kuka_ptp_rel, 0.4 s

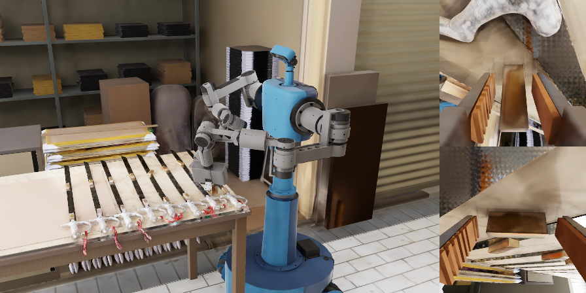R joints -20 95 -83 -141 -109 117, 408 -165 22, 48 -35 -81, 57 82 -2, 53. L joints -1 80 -47 -117 91 -92, 424 166 30, -26 -35 -90, 81 -59 -1, 26. Camera 950 1673 806, -32 -88 -34, -94 35 0

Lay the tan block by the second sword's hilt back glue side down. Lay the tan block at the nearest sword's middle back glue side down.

R: PTP_REL {A1 11.30, A2 -7.17, A3 1.36, A4 23.01, A5 10.73, A6 -4.02}
R: GRIP(52.2)
L: PTP_REL {A1 -2.02, A2 1.30, A3 -14.26, A4 14.74, A5 -0.70, A6 -15.35}
L: GRIP(25.0)
